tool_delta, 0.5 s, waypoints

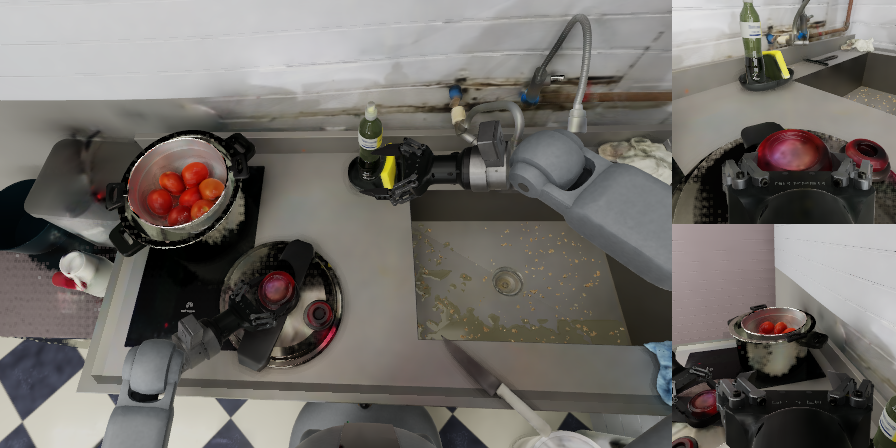R 19 594 382, -89 38 25, 27 0 96, 86. L -185 828 226, 66 43 62, 69 0 -73, 80. Camera 899, -6 91 42, 100 7 0

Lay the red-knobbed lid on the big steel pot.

R500500500500500500499 L553498475500500500458
